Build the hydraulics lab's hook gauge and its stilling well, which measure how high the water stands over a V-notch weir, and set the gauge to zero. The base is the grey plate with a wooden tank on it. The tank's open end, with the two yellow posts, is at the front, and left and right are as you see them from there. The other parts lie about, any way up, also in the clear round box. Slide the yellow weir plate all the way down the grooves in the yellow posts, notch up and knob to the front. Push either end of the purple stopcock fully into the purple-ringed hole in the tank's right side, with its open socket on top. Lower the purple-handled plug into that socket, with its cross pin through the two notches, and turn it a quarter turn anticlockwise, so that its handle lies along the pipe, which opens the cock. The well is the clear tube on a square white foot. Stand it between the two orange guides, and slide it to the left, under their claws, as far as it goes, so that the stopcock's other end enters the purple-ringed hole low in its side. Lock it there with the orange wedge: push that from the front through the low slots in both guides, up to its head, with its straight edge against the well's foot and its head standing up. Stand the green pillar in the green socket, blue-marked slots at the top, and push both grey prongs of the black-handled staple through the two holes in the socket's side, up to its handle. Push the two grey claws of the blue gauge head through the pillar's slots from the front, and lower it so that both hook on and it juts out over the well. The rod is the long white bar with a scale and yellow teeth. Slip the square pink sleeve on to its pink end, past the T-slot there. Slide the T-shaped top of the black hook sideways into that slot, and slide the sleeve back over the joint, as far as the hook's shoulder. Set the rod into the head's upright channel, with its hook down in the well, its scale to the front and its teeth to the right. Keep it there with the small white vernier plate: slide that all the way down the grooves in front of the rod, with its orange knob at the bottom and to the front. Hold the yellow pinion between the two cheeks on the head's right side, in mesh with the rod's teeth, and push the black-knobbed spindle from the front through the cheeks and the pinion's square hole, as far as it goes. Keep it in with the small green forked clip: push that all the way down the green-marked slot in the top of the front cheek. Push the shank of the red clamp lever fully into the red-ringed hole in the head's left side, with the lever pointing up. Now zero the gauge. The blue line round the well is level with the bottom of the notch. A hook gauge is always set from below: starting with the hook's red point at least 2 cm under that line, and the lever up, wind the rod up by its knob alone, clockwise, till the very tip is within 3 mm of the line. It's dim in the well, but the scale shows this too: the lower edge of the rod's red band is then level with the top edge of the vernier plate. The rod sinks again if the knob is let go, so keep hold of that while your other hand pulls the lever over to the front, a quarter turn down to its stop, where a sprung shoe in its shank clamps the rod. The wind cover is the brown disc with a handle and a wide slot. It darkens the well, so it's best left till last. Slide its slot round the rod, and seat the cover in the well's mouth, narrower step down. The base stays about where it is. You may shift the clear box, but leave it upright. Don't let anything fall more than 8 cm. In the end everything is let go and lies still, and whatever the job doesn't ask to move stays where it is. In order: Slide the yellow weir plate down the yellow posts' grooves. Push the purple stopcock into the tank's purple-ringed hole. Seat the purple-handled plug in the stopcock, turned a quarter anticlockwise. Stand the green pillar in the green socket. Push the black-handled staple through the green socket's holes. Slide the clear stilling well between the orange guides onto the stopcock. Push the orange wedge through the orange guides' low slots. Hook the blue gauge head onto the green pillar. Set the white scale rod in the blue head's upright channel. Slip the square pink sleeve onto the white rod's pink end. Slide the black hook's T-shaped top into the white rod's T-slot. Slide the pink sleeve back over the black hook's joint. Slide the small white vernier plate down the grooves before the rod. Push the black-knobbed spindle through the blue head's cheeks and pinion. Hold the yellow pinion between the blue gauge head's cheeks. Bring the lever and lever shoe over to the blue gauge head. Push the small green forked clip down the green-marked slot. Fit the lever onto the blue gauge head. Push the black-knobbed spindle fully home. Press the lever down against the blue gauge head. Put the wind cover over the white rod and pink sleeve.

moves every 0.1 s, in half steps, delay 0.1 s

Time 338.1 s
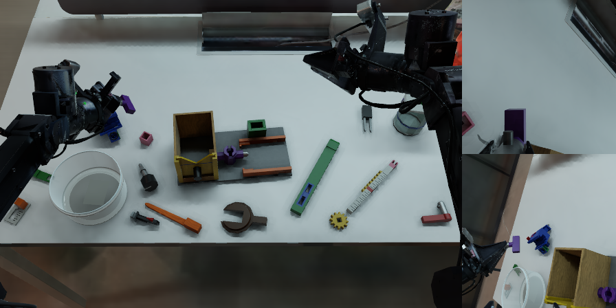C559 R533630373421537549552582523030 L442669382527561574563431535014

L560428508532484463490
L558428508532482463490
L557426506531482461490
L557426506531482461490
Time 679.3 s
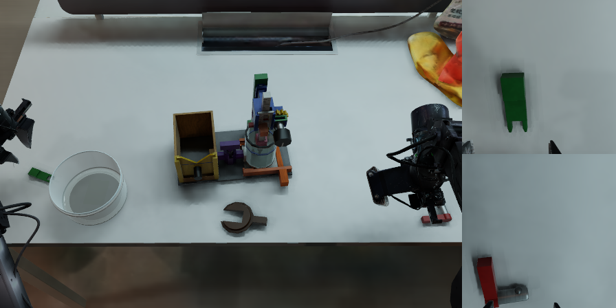C559 R597694342525597508497493600030 L385694364500600500536500593038

R514502480483498492500
R514502480483498490500
R512502481483498492500
R512500481486498493500
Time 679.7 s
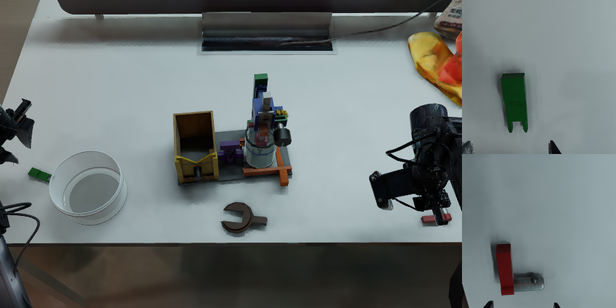C559 R599693340529596501496500600030 L385694364500600500536500593038

R512500481486498493500
R512502481486498493500
R509504487488498495500
R504506491491500498500
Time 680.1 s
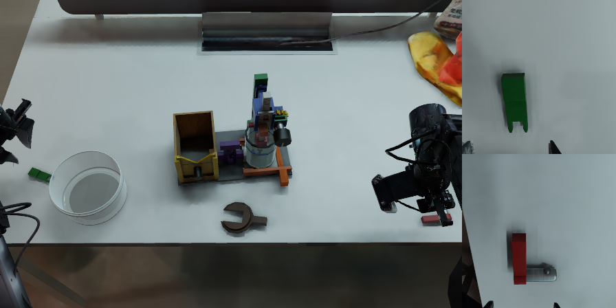C559 R600692338533594497495505600030 L385694364500600500536500593038

R502506493
R502506493
R503506495
R503506495
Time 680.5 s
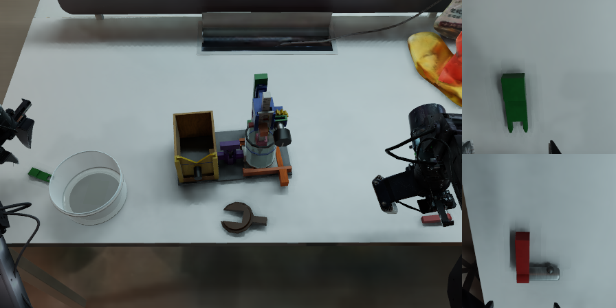C559 R600692337533594495495507600030 L385694364500600500536500593038

R501504496
hold
hold
hold
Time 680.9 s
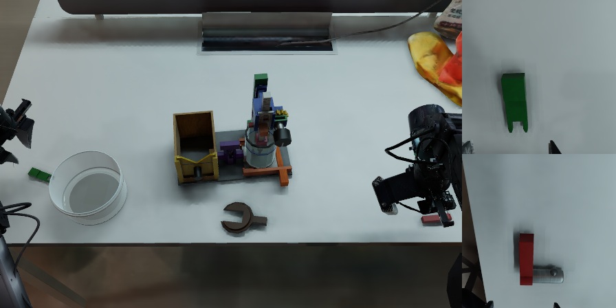C559 R600693337533594494495509600030 L385694364500600500536500593038

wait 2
R510528499 L499528496
R520550497500498500500 L497552495
R522556498 L494552501505498503500
R517546502 L494536510509500504500
R513538503 L495524512509500504500
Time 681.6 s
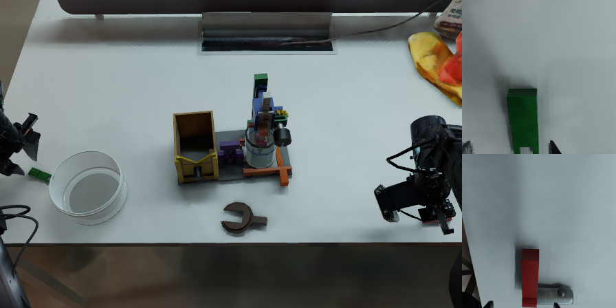C559 R604701336533594493495509599030 L385704361500600497536503593038

R511532501 L496520509507500502500
R507520502 L498510507
R505516503 L498506507
R504518501 L498506507
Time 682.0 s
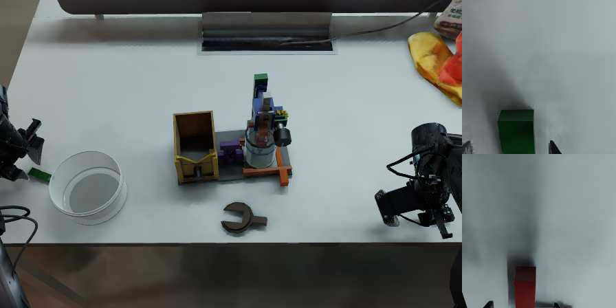C559 R605706336533594494495509599030 L385709362500600498535502593038

R506520499 L498508507
R504516499 L498506507
R504514501 L498506507
R504516501 L498508507
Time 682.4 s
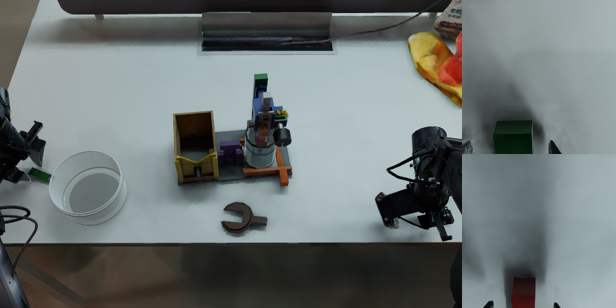C559 R606708336533594494495509599030 L385711362500600499535501594038

R504516499 L498508507
R502510500 L497504505
R500504500 L499502504
R500502500502498500469 L499500504500500502462
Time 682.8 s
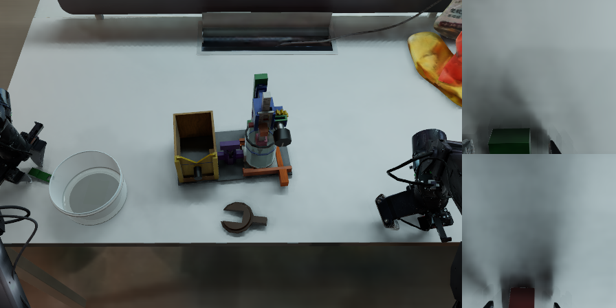C559 R607710336533594494494509599030 L384712362499600500535500594038

R500502500500498500469 L499500504500500502462
R500502500500500500483 L499500504500500500477
R498500500500500500488 L501500504502500500483
R498500500500500500488 L502500501502502500483
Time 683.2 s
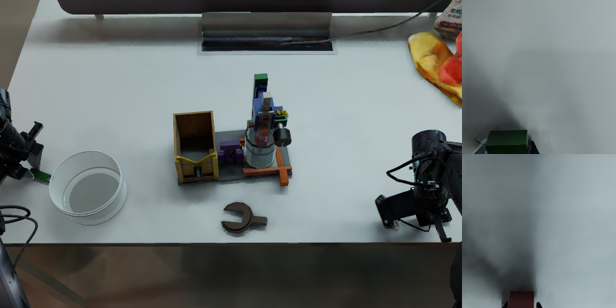C559 R607711336533594494494509599012 L384712362499600500535501594018

R500500500500500500488 L500500502500502500483
hold
hold
hold
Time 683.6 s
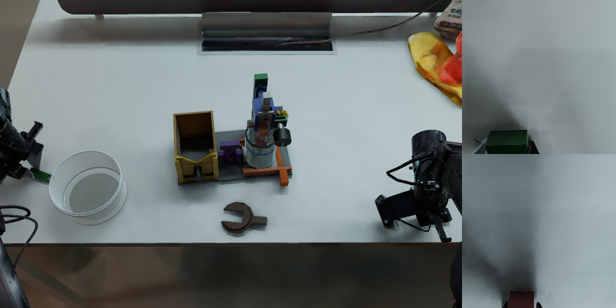C559 R607711336533594494494509599012 L384712363499600500535500594018

hold
R496476501 L504468499
R494454500 L506434499
R496460499 L514418498502500501490
R498480499 L521416495505502503490
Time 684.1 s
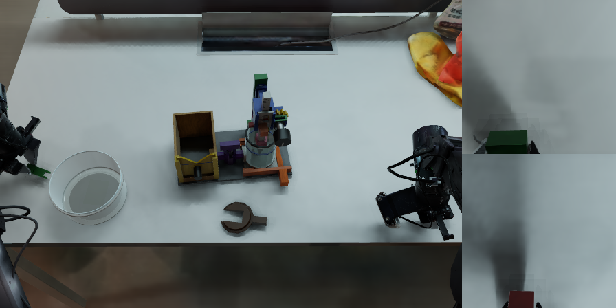C559 R606706336533594494493509599012 L384706363499600500536501593018

R500496498 L526422496505502505490
R482468511502500510490 L541416498513506511490
R464440521503498520490 L555410498521510517490
R449446527505498530490 L563416503526514520490
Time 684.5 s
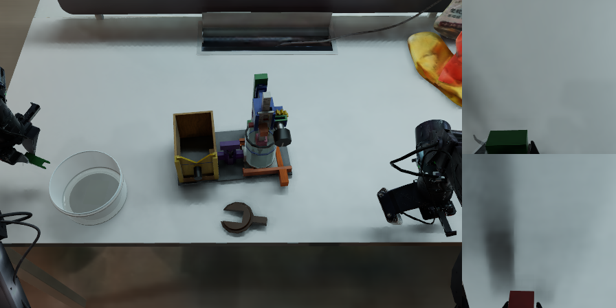C559 R605702337531595495493508599012 L391692362495600505540498592018

R445468520502498532490 L558432508528514520490
R450484515500498531490 L547450507523510517490
R449486517500498531490 L545452505523508517490
R447486518502498532490 L551450506525510516490
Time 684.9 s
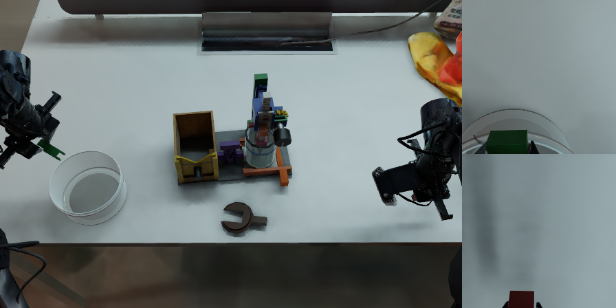C559 R596695342513599498491504600012 L403680362485597519550490586018

R449488517502496531490 L551452508525510516490
R449488517502496531490 L556454509525510516490
R447486518502496532490 L558456508523508517490
R445486518502498532490 L555456507522508515490
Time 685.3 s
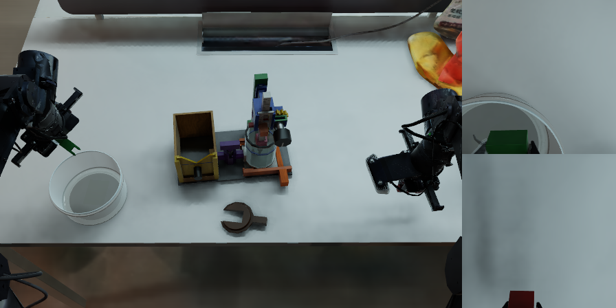C559 R588692346495600499489500599012 L414673362478592533558485580019

R444486516502498532490 L559456506524508514490
R444486516502496532490 L561456505525508516490
R446484516502496532490 L557456506525508516490
R447482518503498534490 L561460505527508516490
